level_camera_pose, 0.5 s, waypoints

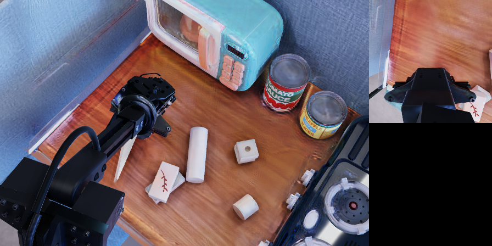R -82 732 325, -30 95 12, 88 32 -34, 18. Camera 778, 0 91 41, 100 0 0
R480683331470595512588532466018

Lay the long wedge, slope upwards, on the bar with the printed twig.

R476683334448583521576556469006
